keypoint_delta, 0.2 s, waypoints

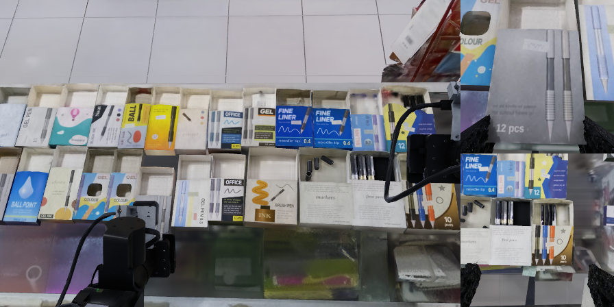R 288 640 322, 3 90 44, 100 0 -6, 94. L -193 827 271, 1 75 66, 100 1 -2, 67. Camera 846, -5 88 47, 100 5 0

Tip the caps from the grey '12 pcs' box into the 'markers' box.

R500500500500500500500500500 L500502501518500499484499501
